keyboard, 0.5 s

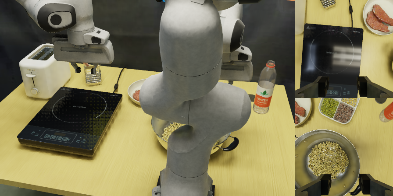R 234 538 886, -1 100 -6, 99 0 -14, 41. L -213 513 961, 0 100 -1, 99 0 -14, 42. Camera 745, 0 55 84, 100 0 0

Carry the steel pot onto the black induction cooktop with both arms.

R> d11 f22 s9 k1 q1 x1 L> d63 f23 s24 i1 q1
